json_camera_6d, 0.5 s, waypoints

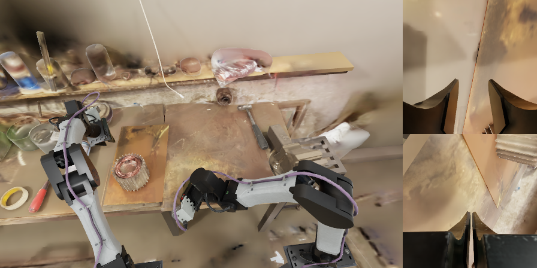R -62 192 804, -72 16 67, -54 -73 -41, 3. L -415 33 953, 10 13 99, 94 -34 -5, 40. Camera 807, -3 -63 -78
{"right": {"position": [-0.062, 0.192, 0.804], "rotation": [-0.429, 0.660, -0.617, -0.544, -0.734, -0.407], "gripper": 0.003}, "left": {"position": [-0.415, 0.033, 0.953], "rotation": [-0.324, -0.933, 0.156, 0.940, -0.336, -0.055], "gripper": 0.040}}

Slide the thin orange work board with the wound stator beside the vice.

{"right": {"position": [-0.160, 0.233, 0.810], "rotation": [-0.155, 0.807, -0.570, -0.616, -0.530, -0.583], "gripper": 0.002}, "left": {"position": [-0.405, 0.038, 0.984], "rotation": [-0.326, -0.938, 0.120, 0.941, -0.334, -0.049], "gripper": 0.040}}
